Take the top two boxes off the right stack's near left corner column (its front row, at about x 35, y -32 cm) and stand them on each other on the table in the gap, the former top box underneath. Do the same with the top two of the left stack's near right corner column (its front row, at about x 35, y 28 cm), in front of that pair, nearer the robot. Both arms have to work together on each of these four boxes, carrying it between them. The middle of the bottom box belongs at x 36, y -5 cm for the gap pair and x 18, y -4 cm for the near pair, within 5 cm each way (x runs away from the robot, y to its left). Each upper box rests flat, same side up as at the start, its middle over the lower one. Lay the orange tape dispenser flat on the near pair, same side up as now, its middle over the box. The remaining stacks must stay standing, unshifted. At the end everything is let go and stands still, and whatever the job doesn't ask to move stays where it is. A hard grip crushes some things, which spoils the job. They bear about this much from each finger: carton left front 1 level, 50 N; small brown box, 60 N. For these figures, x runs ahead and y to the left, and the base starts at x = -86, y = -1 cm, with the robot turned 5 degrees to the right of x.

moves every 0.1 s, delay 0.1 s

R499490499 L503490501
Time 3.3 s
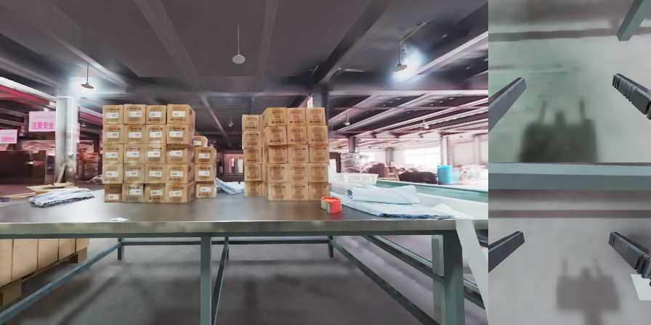C498 R596685389502567574600498500092e599643261 L397699372500567574600501500092e393646243 E500499

R500482498500500500500 L506479501501502500500
R498470498501499500500 L511465503502503500500
R496461497502499500500 L514456503502503500500
R496457497 L515452504502503500500
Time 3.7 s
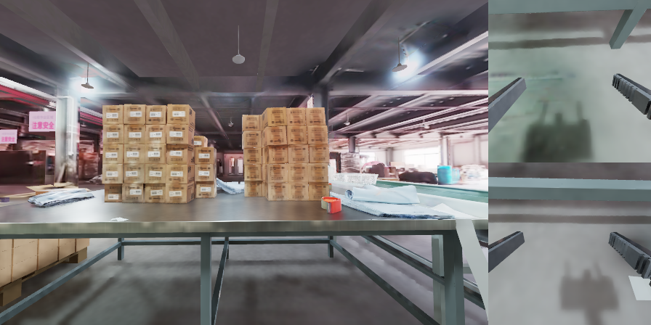C498 R594675388500566575600499501092e599643262 L401687373502566575600500498092e392646245 E500499

R496456496502500500500 L516451504503503500500
R496455497502499500500 L516450504503504499500
R496456497502499500500 L516450504502504500500
R496455497 L517450505502503500500
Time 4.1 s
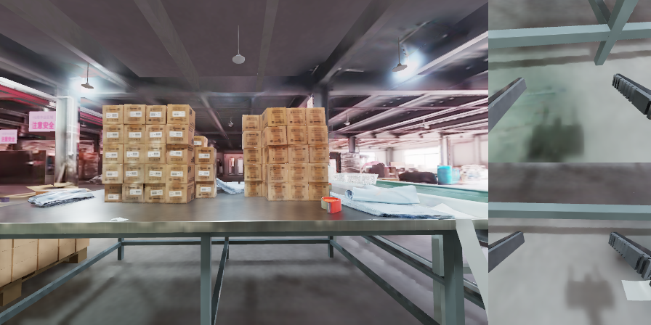C498 R591655386498563577600499503092e599642266 L408666375506563577600498494092e393645251 E500499

R496456496501499500500 L516450505503503500500
R496455497502499500500 L516449505503504500500
R496454497502500500500 L516449505503503499500
R496454497502500500500 L516449505503503499500
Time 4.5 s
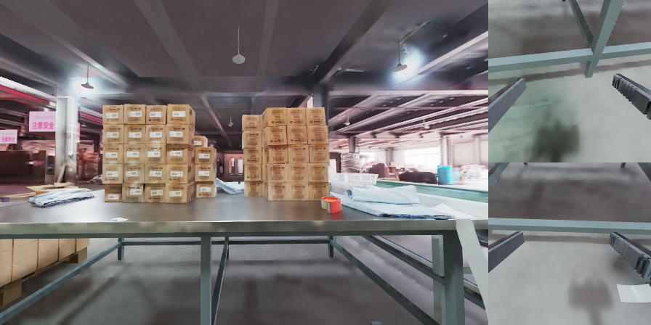C498 R588638385497561579600499504092e598639274 L414646377509561579599498490092e394644263 E500499

R495454498502499500500 L516449505503504500500
R496455498502499500484 L516449505503503500460
R496454497502500500484 L516449505503503500460
R495454497502500500492 L516449505503503500460
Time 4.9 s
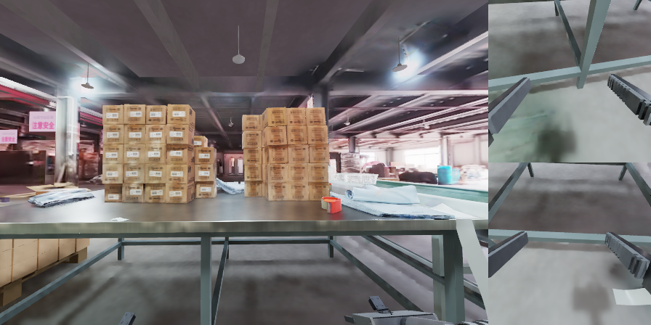C498 R585615383495558581600500506081e597631289 L422622379514557581599498484075e399636282 E500499

R496453497502499500500 L516449505503503500460
R496454497502499500500 L516448505503503499460
R496454498502500500500 L516448505503503499460
R495453497502500500500 L516449505503504500472
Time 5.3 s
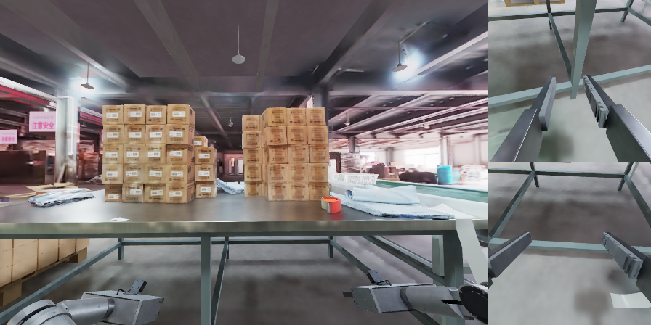C498 R583595381494555583600500508077e596619303 L430599381519554582598497480023e405624300 E500499

R495453497502500500500 L516449505503504500485
R495453497502500500500 L516449505503503500500
R496453497503499501500 L516449505503503500500
R496453497 L515449504503503499500
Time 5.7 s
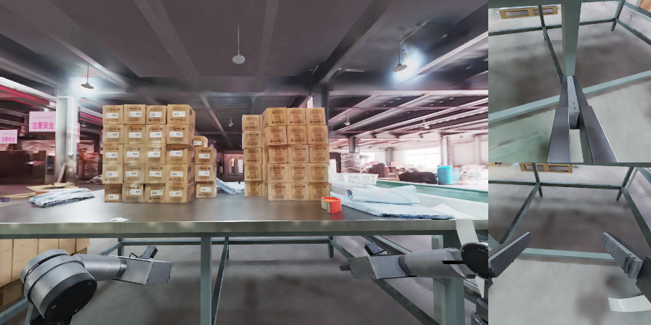C498 R579575380493552585600499509077e592603315 L437577384523550583597497475000e410607313 E500499

R495456497505500500500e432467502 L515448504503503499500
R494474497499500502500 L508470503
R495472498501499501500 L508470503501501500500
R499476498499500500500 L506478502
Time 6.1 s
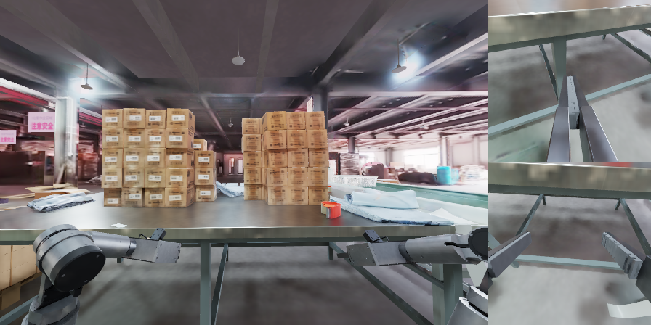C499 R581568379491549587599499510077e580597317 L447568385527547584596496471000e418600317 E500499

R498472498501500500500 L508469503502502500500
R499477498500500500500 L506479503
R497472498502500500500 L508470503502501500500
R498477499500500500500 L506478502
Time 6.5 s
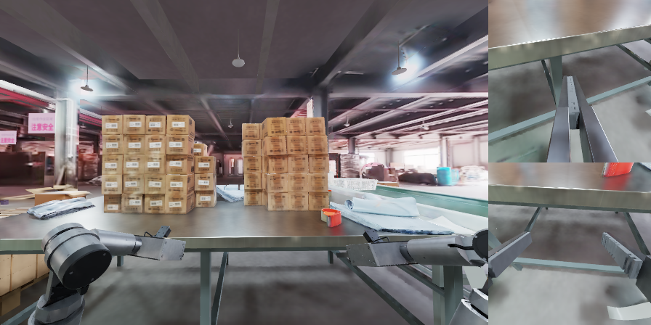C498 R580567376491547588599500510077e579598316 L451567386530546584595496468000e419600317 E500499

R497472499501500501500 L508469503502502500500
R498476498499500500500 L506478502
R498471498501500500500 L508470503501501500500
R499476498499500500500 L506479503
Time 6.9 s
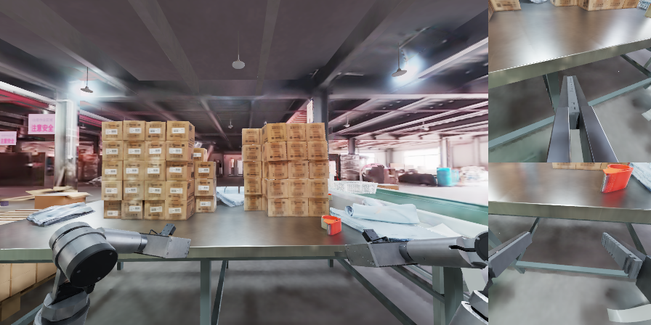C499 R578564373490545589599500511077e577596312 L454564383531544584594496467000e420598313 E500499

R497471498501500500500 L508470503502502500500
R498476499500500500500 L505478502
R497470498502500501500 L508469503502502500500
R499475498500500500500 L506478502
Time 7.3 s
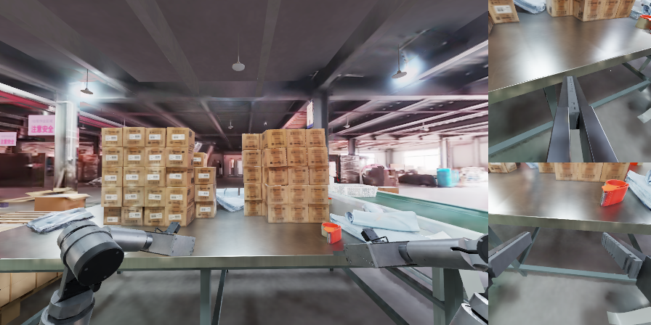C498 R575561375489543589599500512077e574595315 L457561388534543584593496465000e420596316 E500499

R497471498501499500500 L508470503502501500500
R498476499499500500500 L506479503
R497470498501500500500 L508470503502502500500
R499475498500500500500 L506478502
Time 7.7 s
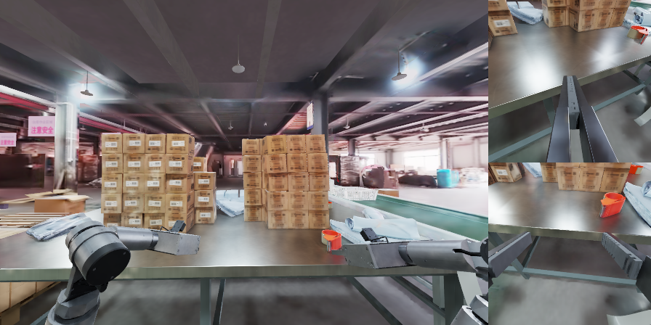C499 R574564374489542590599500512077e573598314 L461563389536541584592496462000e422600316 E500499

R497470498501500500500 L508470503501502500500
R498475498499500500500 L505479503
R497470498501499500500 L508469503502501500500
R499475499499500500500 L506478502
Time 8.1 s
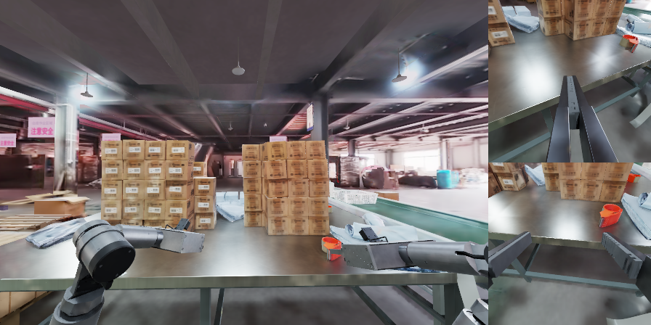C499 R572561373487540591599500514077e571597315 L465561390538539584592496460000e423598316 E500499

R497470499501500501500 L508470502502502500500
R498475498499500500500 L506479503
R497470498501500500500 L508470503502501500500
R498475498499500500500 L505479502
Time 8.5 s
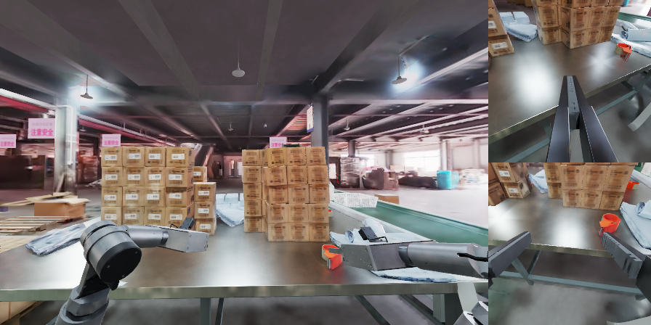C498 R572558374487538591599501514077e570594315 L469558392540537584591497458000e424596317 E500499

R497470498501499500500 L508469503502502500500
R498475499499499500500 L506479503
R497470499501500500500 L508470503502502500500
R499475498499500500500 L506479503
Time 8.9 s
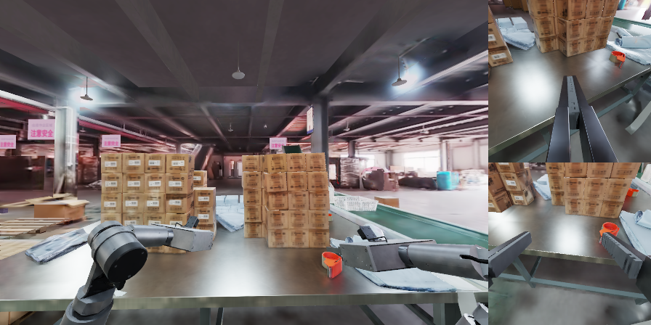C498 R571557374485536592599501516077e570595316 L474558394542535584590497457000e427597317 E500499

R497470498501500500500 L508470503501501500500
R498474498499500500500 L506479502
R497470498501500500500 L508469502502502500500
R498475499499500500500 L506478503
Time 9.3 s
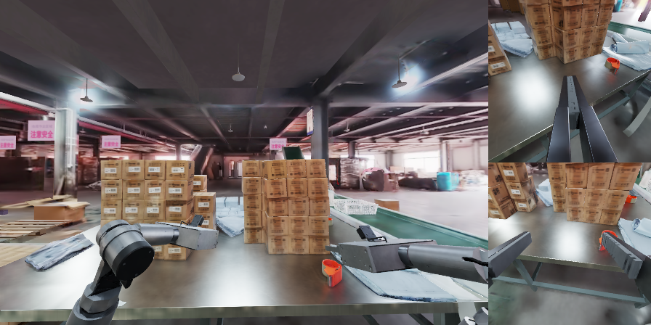C498 R568558369484534593599501517077e567597312 L476559391543534583589497455000e427599313 E500499

R497470498501499500500 L507470504502501500500
R498475498499499500500 L506479502
R496470499501500500500 L508469502502502499500
R498475499499500500500 L506478503
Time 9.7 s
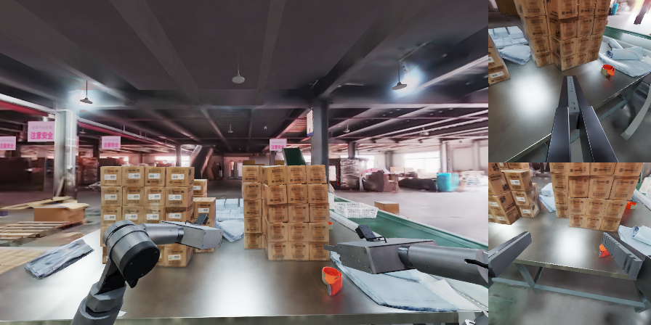C498 R569558368484533593599500517077e567597310 L483558393546532583588498452000e430600314 E500499

R497470498501500500500 L508470503502501500500
R498475498499500500500 L506479502
R497470498501499500500 L508469503502502500500
R498475498499499500500 L506479503
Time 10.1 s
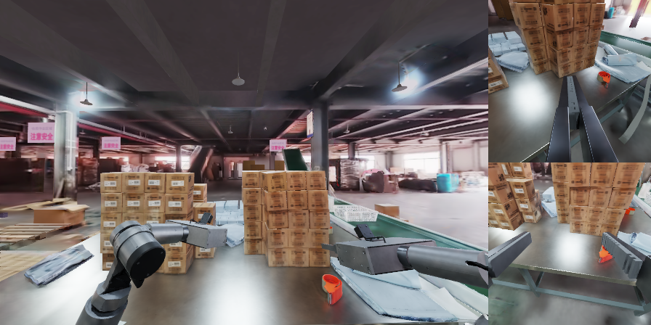C498 R565554370482531593598500519077e562595313 L483555396547530583587498451000e428597315 E500499

R497470499501500500500 L508470503502501500500
R499475499499500500500 L506479503
R497470498501500500500 L508469503501502500500
R498475498499500500500 L506479503
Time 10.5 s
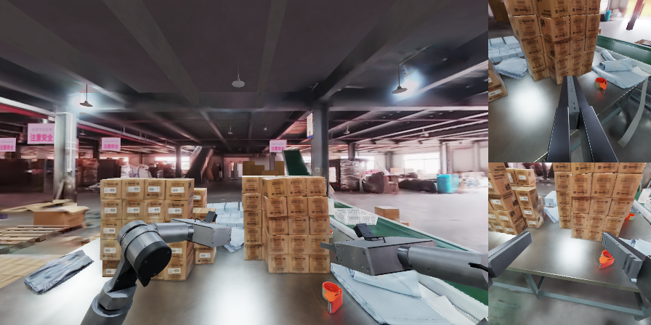C499 R568552368482529594598500519077e565594311 L492553396550528582586498448000e433596315 E500499

R497470498501500500500 L508469503502502500500
R498474499499499500500 L506479502
R496471499501499500500 L507471503502501500500
R498476498499500500500 L505481503
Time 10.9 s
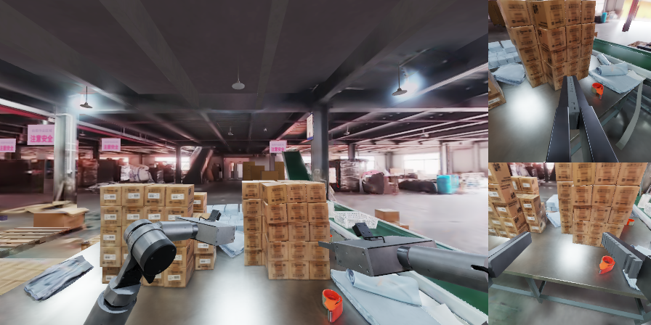C498 R563549368481527594598500520077e559592311 L492550398552527581584499446000e431594316 E500499

R497471498501500500500e491472496 L507471502502501500500
R498476499499500500500 L506480502
R499481499498499500500 L504482502501501500500
R499477499 L506480503501502500500
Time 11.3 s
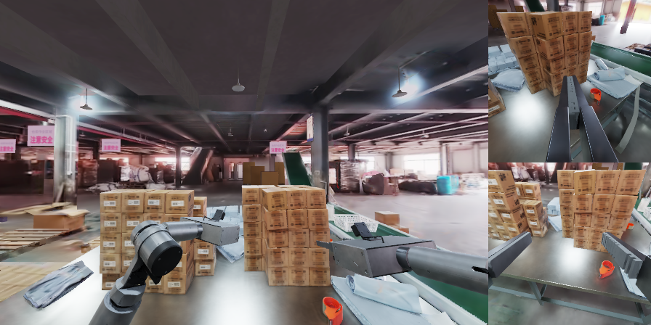C499 R559555370480527594598500520077e554598312 L494556402554525580583499444000e430600319 E500499

R499485500 L503487502
R500496500 L500497501
L499502501
L498501500
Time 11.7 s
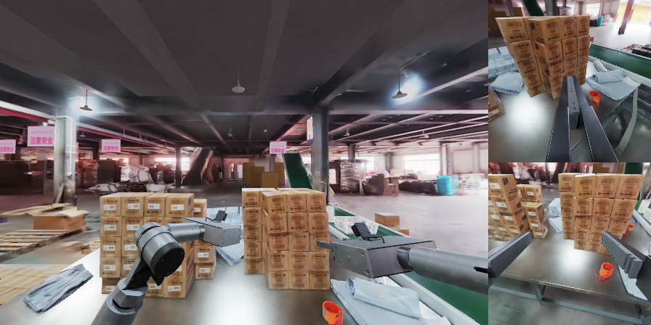C498 R561551366479527594598500521077e557594309 L497553398555524580583500444000e432597314 E500499

L498501500
hold
E500687
E500687
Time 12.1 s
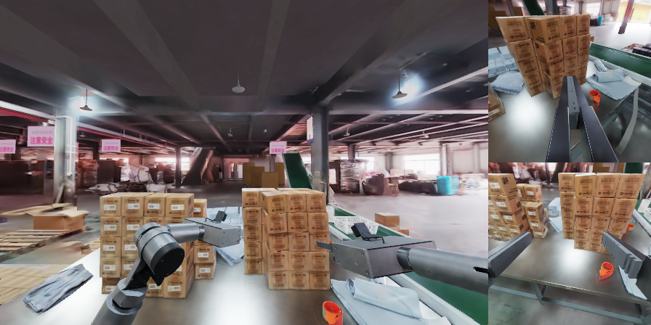C498 R561551366479527594598500521077e557594309 L496553399554524580583500444000e432597314 E500503

E500640
E500570
E500517
hold
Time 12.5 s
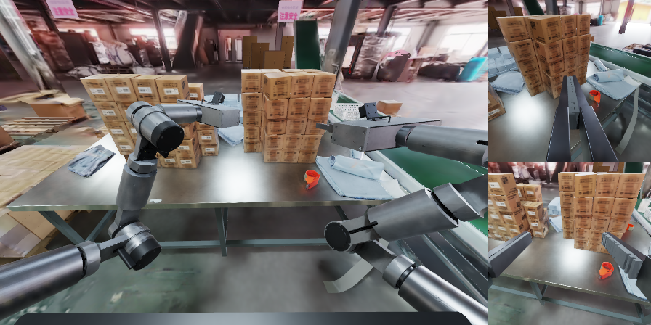C536 R560547358479527594598500522077e556589300 L495548390554524581583500445000e431592305 E500536

B505500500
B510501500
B515501499
B518501499
B518502499
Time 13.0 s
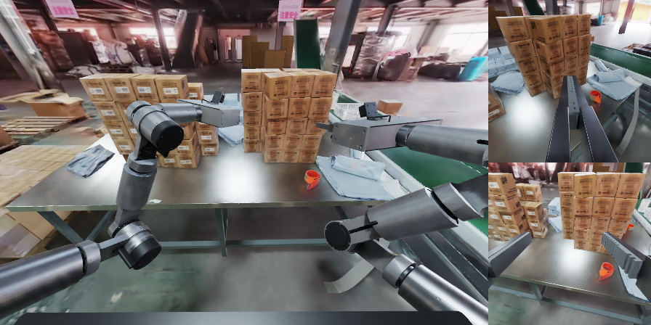C536 R560547358479527594598500522077e556589301 L495548390554524581583500445000e431592305 E500536

B518502499
B518502499
B518502499
B518502498
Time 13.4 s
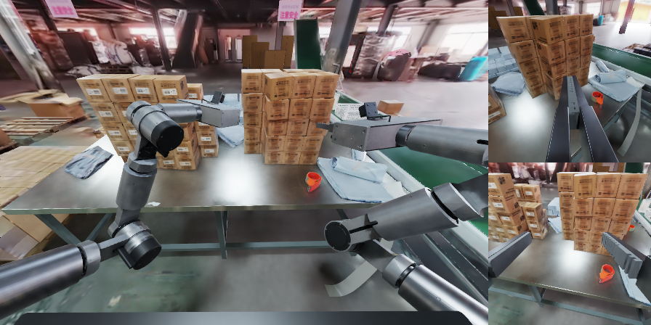C536 R561544362478527594597500523077e557587304 L495546394553524581584500445000e432590308 E500536

B518502498
B518502499
B518502498
B518502498
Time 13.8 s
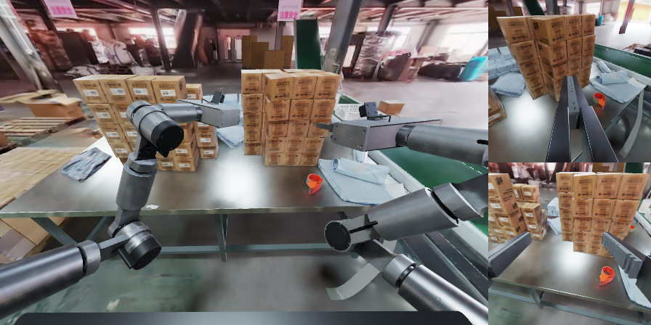C536 R559544361479527594598500522077e555586303 L494546393554524581583500444000e430590308 E500536

B519502498
B519502498
B519502498
B518502499
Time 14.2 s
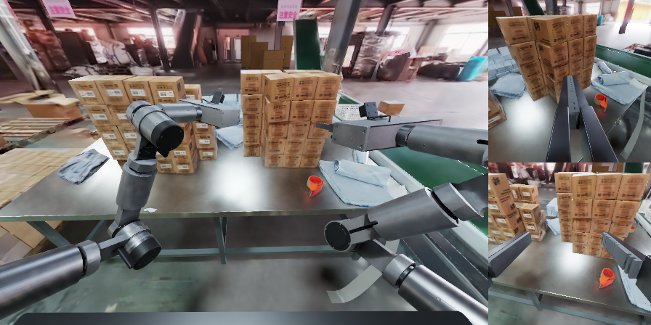C535 R559543360479527594598500521077e555586303 L494545393554524580583500444000e429589308 E500536

B518501499
B518501498
B518501498
B518502498
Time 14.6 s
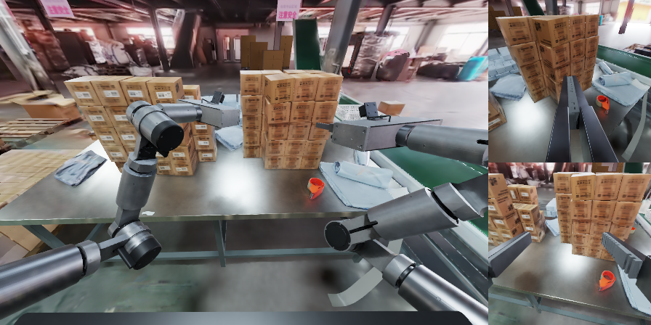C536 R560546360479527594598500522077e556589302 L494548392554524581583500445000e431592307 E500536

B518502498
B518502498
B518502498
B518502498
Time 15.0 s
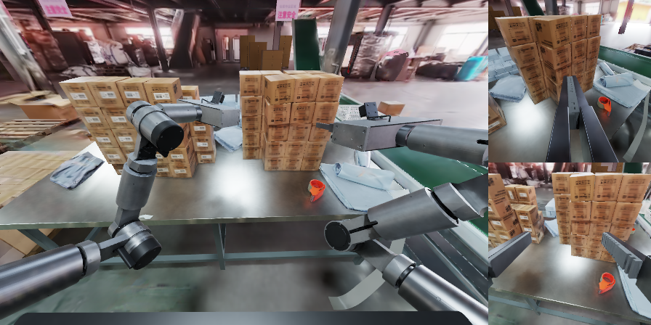C536 R560548357479527594598500521077e556590300 L495550389554524581583500444000e431594305 E500536

B518502499
B518502499
B518502498
B518502498
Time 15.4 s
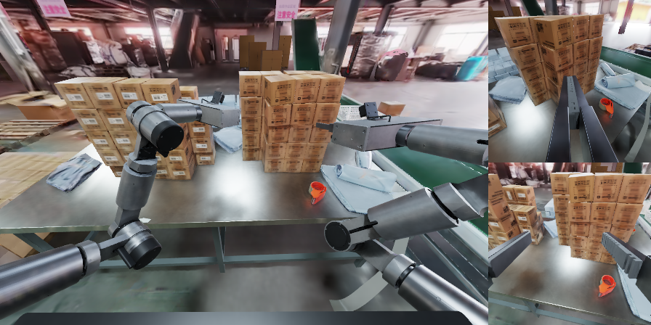C536 R558545362480527594598500521077e554587305 L494546395555524580583500444000e428591311 E500536

B518502498
B518502498
B519502498
B519502499
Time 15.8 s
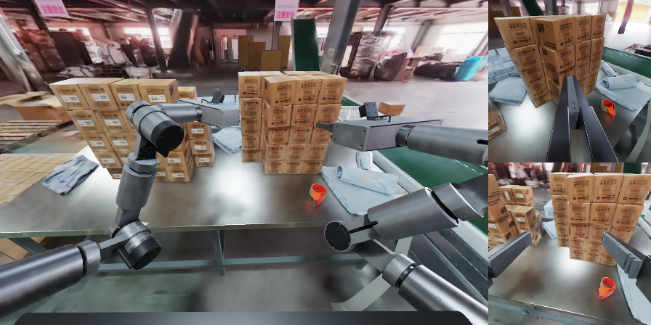C536 R559545363478527594597500523077e556587306 L494547394553524581584500446000e431591309 E500536

B519502498
B518502498
B518502498
B518502498
